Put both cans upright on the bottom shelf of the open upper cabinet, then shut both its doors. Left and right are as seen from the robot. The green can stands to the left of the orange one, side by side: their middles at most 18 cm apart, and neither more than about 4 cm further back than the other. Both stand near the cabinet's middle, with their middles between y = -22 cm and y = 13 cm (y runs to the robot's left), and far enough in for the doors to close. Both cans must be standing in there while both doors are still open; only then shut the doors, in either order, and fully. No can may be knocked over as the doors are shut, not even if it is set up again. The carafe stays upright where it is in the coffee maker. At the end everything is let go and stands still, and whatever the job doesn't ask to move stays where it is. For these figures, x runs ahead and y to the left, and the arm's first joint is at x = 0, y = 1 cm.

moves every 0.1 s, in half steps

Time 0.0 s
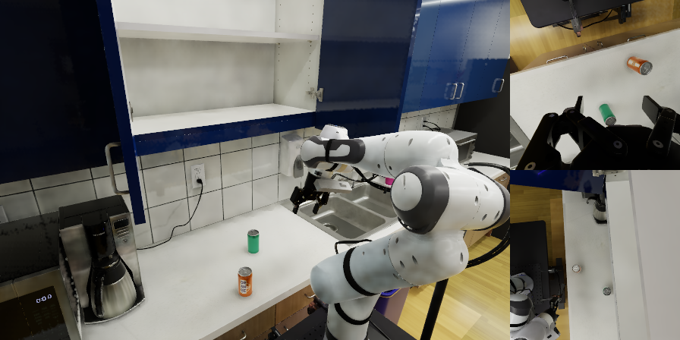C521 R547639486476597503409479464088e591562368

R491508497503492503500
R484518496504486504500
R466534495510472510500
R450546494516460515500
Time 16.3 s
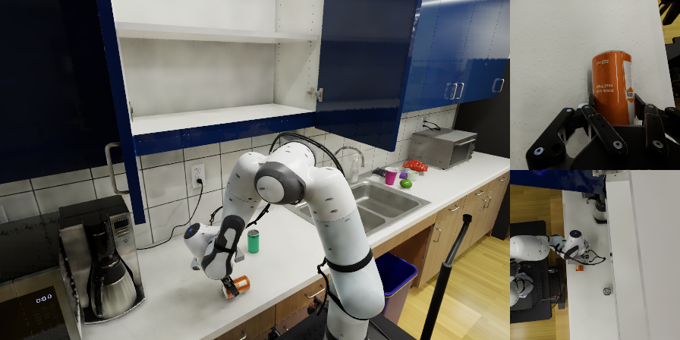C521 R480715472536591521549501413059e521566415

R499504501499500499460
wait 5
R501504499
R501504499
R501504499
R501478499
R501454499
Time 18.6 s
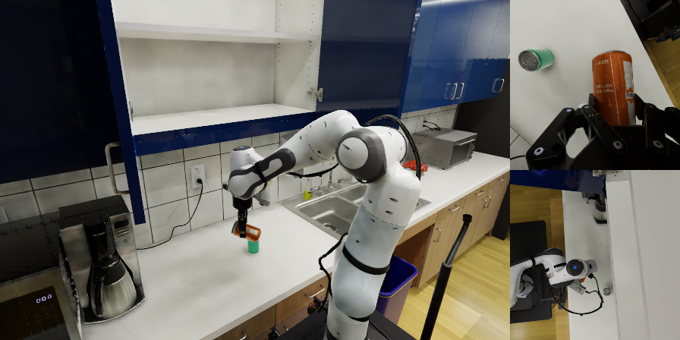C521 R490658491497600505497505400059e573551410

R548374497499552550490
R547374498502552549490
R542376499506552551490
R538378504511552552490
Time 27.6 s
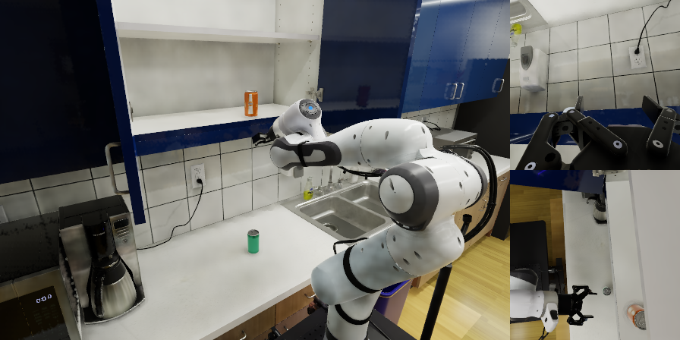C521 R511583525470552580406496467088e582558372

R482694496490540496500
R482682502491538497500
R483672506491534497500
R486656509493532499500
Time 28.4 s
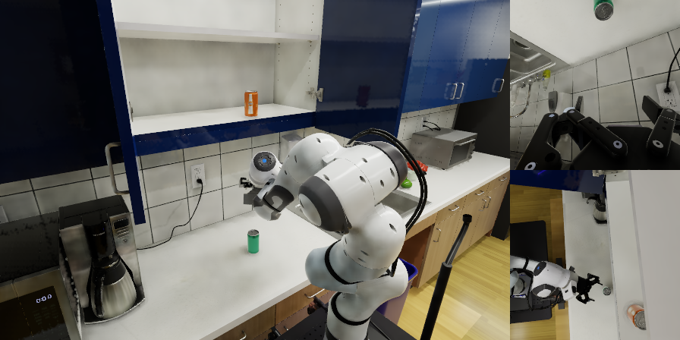C521 R503630525496562579400496498088e546558375

R490632507494526497500
R489632509494526497500
R487628510494526497500
R487628513494526497500
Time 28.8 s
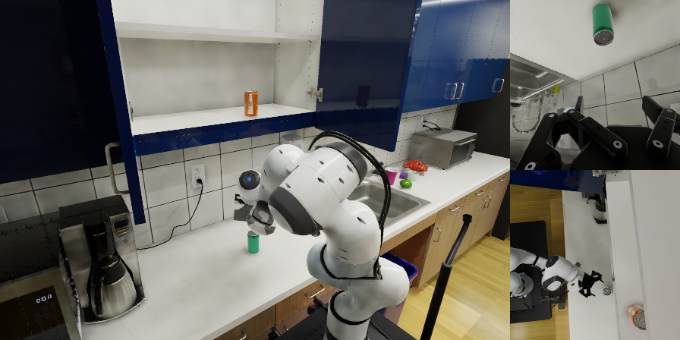C521 R499649524505566575400497510088e531562381

R487628513494528497500
R489634514496530496500
R490640516494532494500
R495636514494532494500
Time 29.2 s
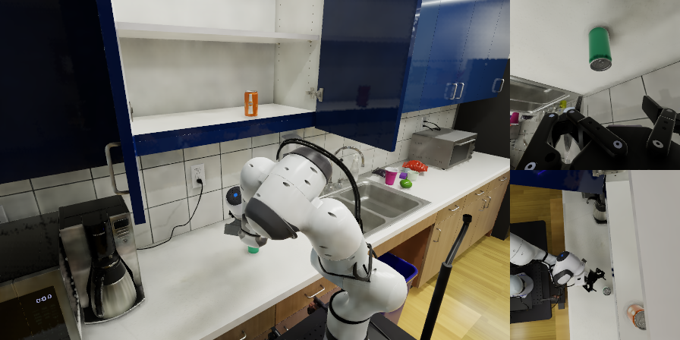C521 R494668525513569571402497521088e518568388

R499628516494530492500
R503604514496526493500
R506584514498522493500
R511556511500518494500
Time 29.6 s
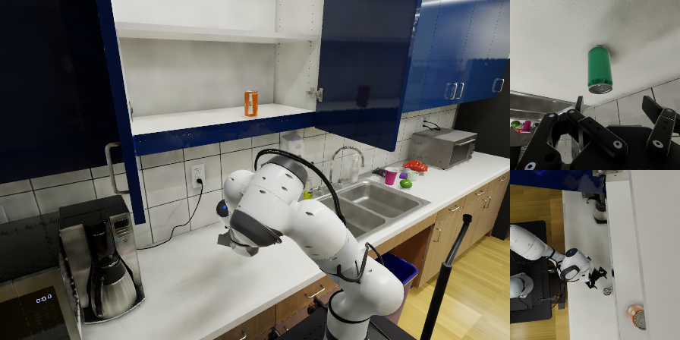C521 R492681526520571568404499529088e509575393

R516536510500514494500
R518524507500510494500
R518520504499508496500
R520522503499508496500
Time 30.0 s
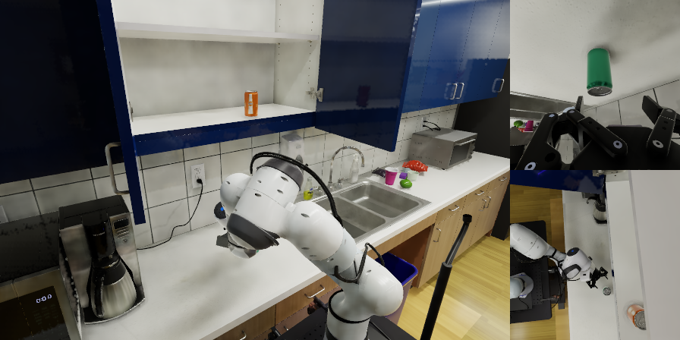C521 R492683527522570568405500531088e507577393

R520522503499508496500
R517518503499506496500
R509512503
R504506501
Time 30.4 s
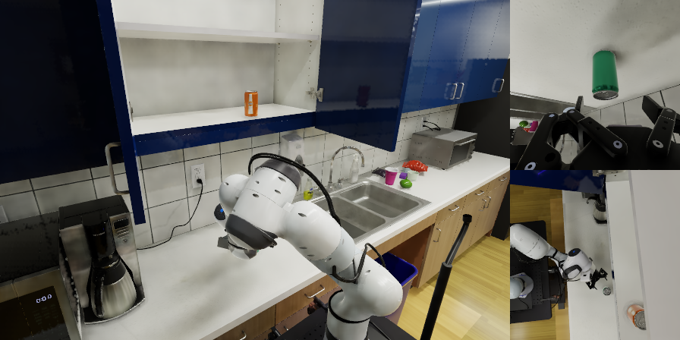C521 R494686527525571566406501534088e506578394

hold
hold
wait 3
R506510511
R512524522
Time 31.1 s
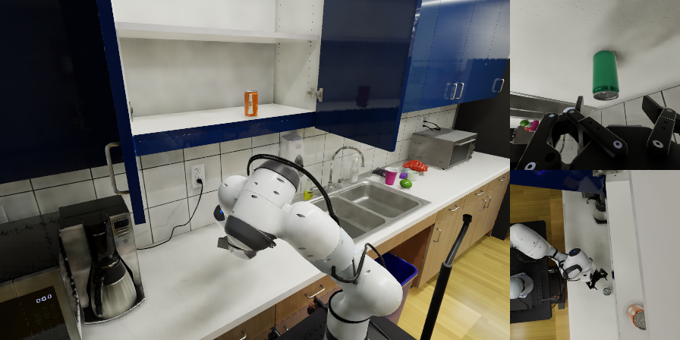C521 R494687527526571566406502534088e505579396

R522548549
R529568570
R527572579
R524570579
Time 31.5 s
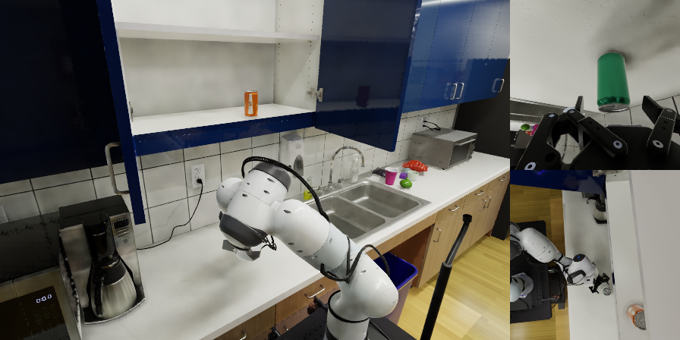C521 R500696535527571565407503536088e501584405

R512556565504496501500
R502542552504494501500
R493524533504494501500
R489510520503494503500
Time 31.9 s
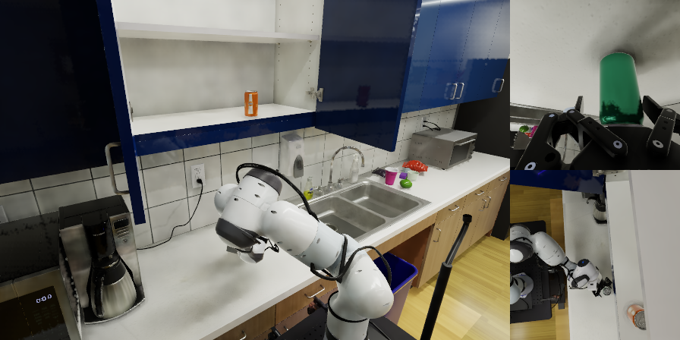C521 R502703541528571565407503537088e498590413

R486500512503494503500
R486496506503494506500
R489496506503494506460
R492496506501494504460
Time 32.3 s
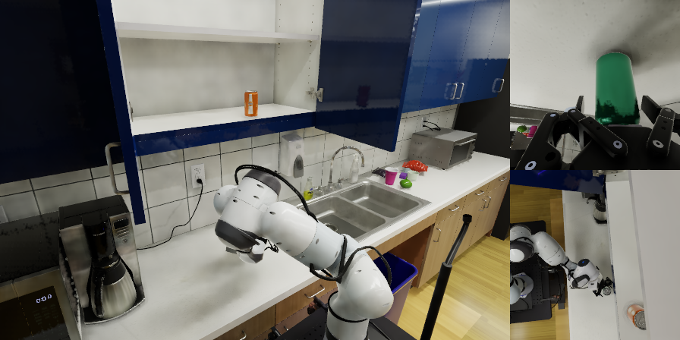C521 R501703543527570566407502535081e497591413

R496498504501496501460
R500498503501498501460
R500500500500498500460
R501500499500498500460
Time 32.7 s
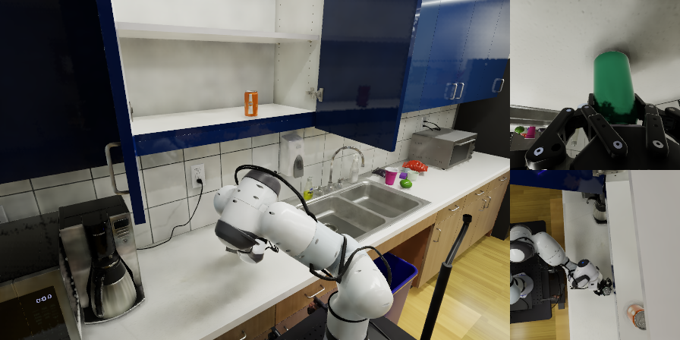C521 R500703543525570567406501535059e497591413

R501500499500498500460
R503500497499498499460
hold
hold
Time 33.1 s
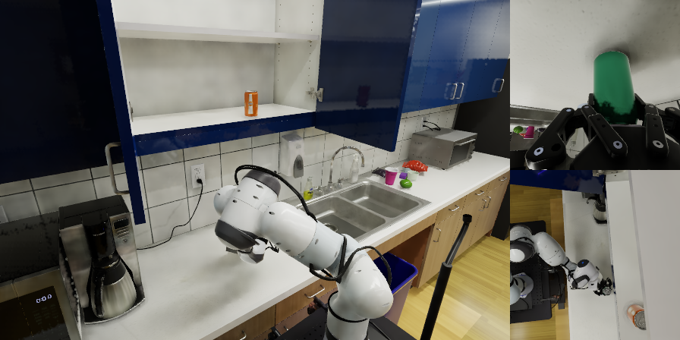C521 R500703543525570567406501534059e497591413

hold
hold
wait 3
R501476496
R501452496
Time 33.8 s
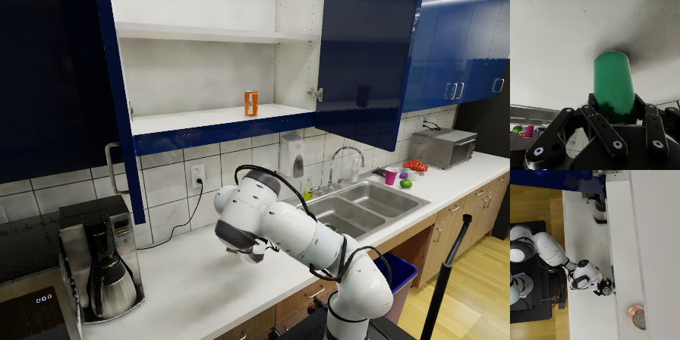C521 R501702543525570567406502533059e497590413

R498402487500496500490
R494354480500490503490
R488322461497482503490
R488316441494474503490
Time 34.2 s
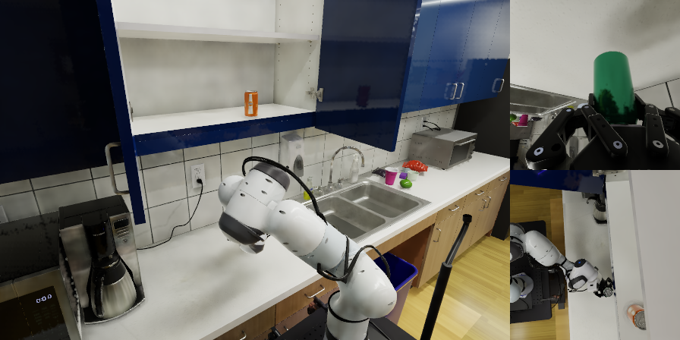C521 R500682544521567572404501527059e503582406

R492336431490472502490
R495362428487472502490
R495388434486474503490
R494400444489476503490
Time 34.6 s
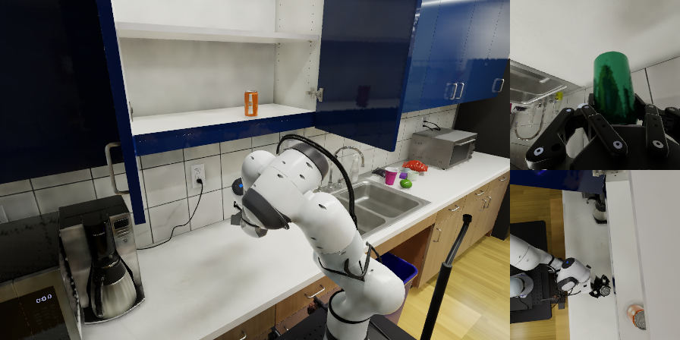C521 R499659536510568573401501513059e520566394

R491410452490478502490
R490412459492478500490
R490410465494478500490
R488406469496480499490
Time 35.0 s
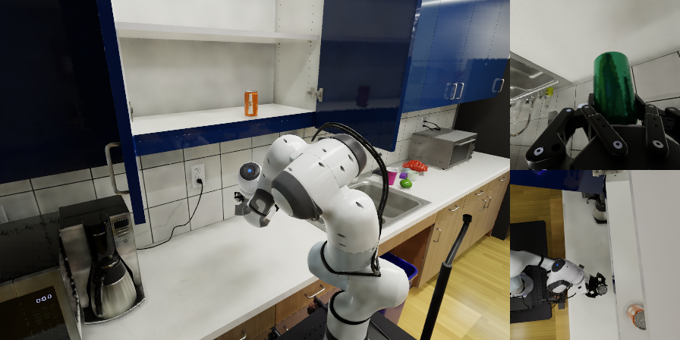C521 R498646530501570572400501501059e536558388

R488398469497478500490
R488388466497478500490
R485366461499476501490
R487348456500472500490
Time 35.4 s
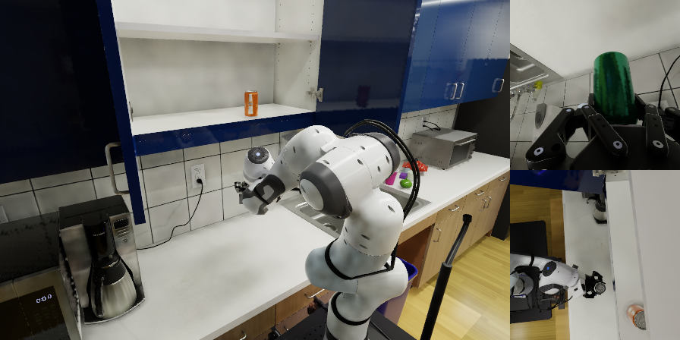C521 R496632525492571570401501488059e551555382

R485318452503470500490
R484294448503468500490
R484280448503468500490
R484274448501468501490
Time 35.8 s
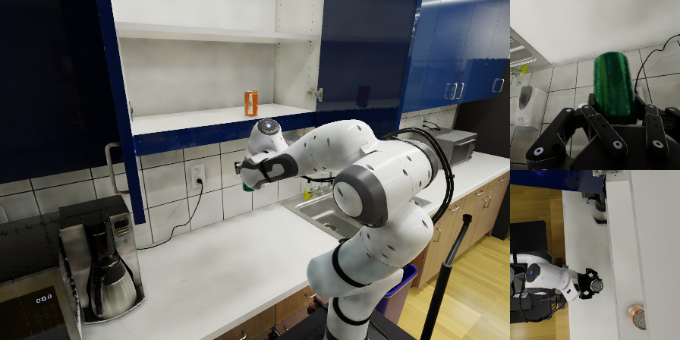C521 R495610520482571568404502473059e563555375

R484274454501470501490
R484276459500470503490
R483278466499472501490
R483280472499474501490
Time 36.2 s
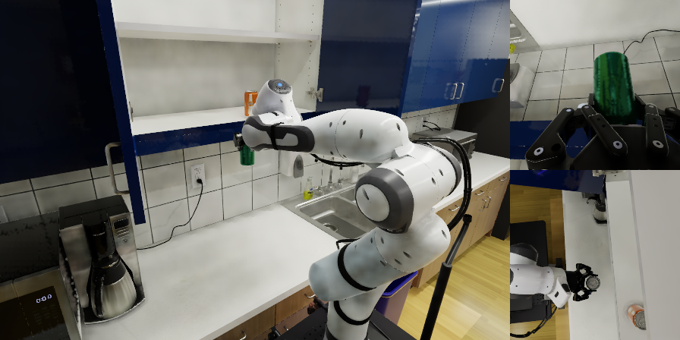C521 R492577513471570565410502457059e573556372

R481282479499476501490
R480282486499478501490
R480306495497482503490
R480326503497486503490
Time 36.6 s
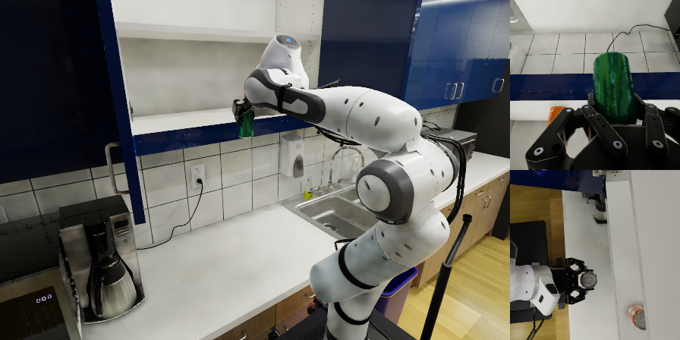C521 R490549508464570561415502447059e574555377

R485366510496490501490
R487396510496492501490
R493428510
R496450507
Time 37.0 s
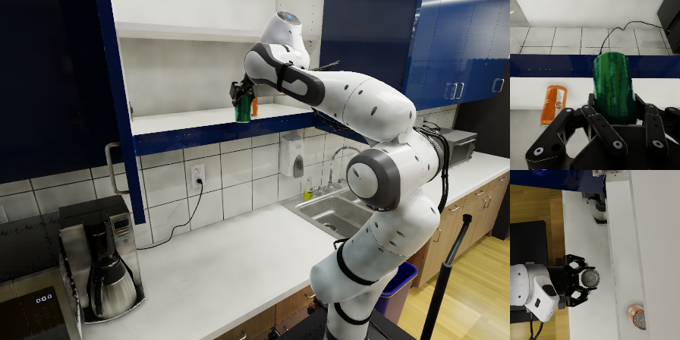C521 R488538509461571559417502444059e572552384

R501462504
R504468499
R507468496
R508468494
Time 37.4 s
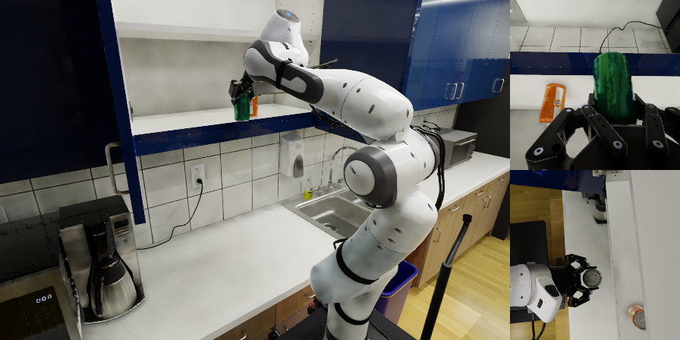C521 R488536510461571558418502443059e571552386

R507470496
R504480499
R501492501
hold
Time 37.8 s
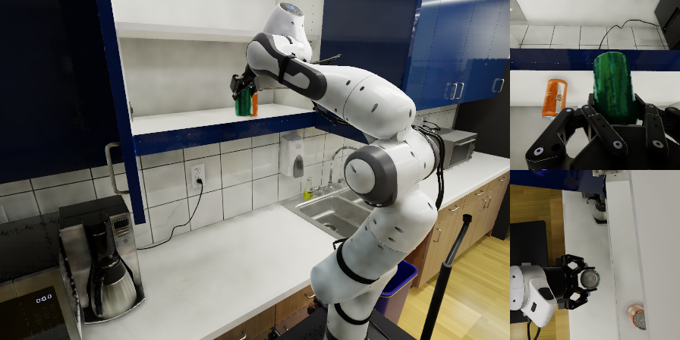C521 R488533509460571558418501443059e571552387

R499504501
hold
hold
hold
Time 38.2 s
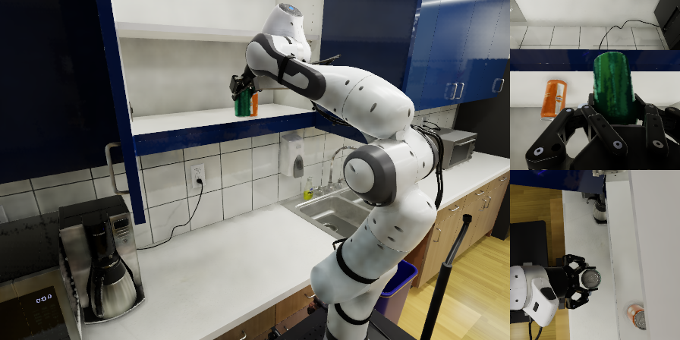C521 R488533510460571558418500443059e571552387

hold
hold
hold
R490502519
R478504537
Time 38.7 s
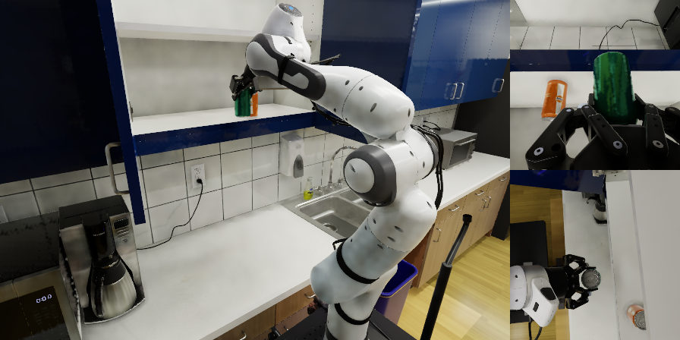C521 R488533510460571558417500444059e570552388

R449508576
R422510611
R401510641
R389510657
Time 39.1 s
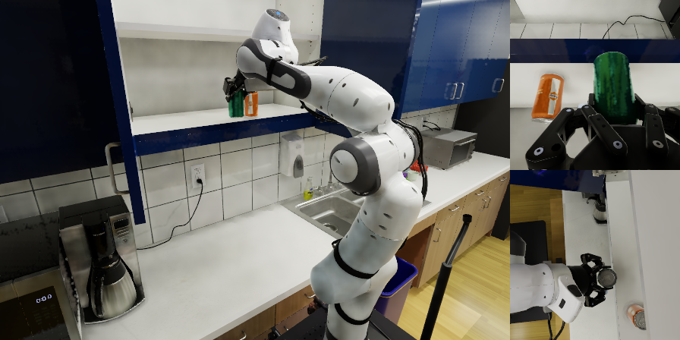C521 R482536519461572558417501444059e566551396

R399514644
R413518624
R442518586
R464518551506500503490
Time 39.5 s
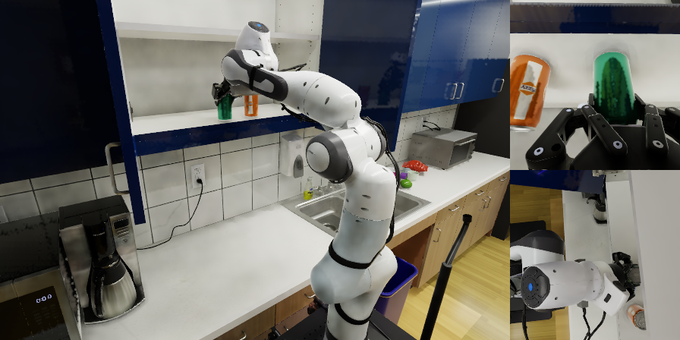C521 R468542539461572557417501444059e556552415

R483504526506500503490
R492504509
R496504504501500501529
R496504504501500501529
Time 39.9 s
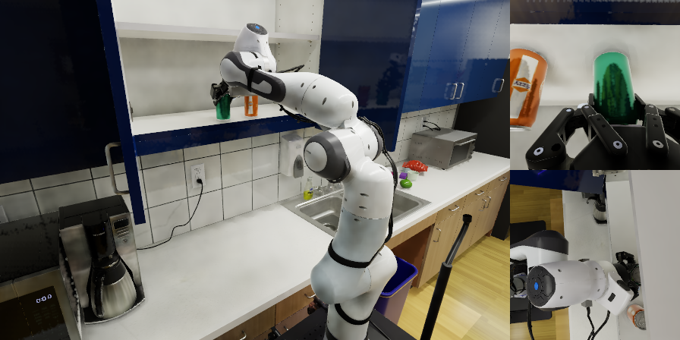C521 R467542540461571558417501444062e555553416

R497502506501500501529
R497502506501500501522
R497504506501500501514
R497506506501500501506
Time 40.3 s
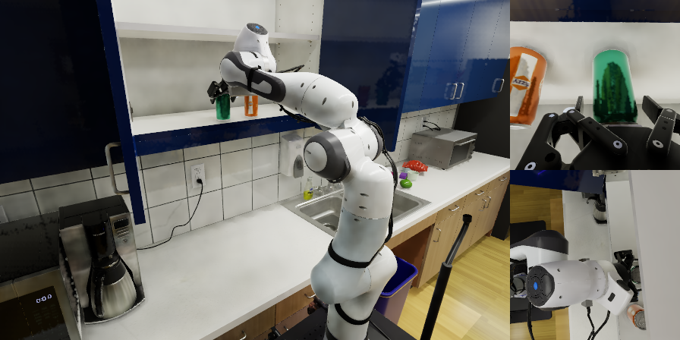C521 R467541540461571559417501444088e555553416

R499508504
R501508504
R503506503
R503504500
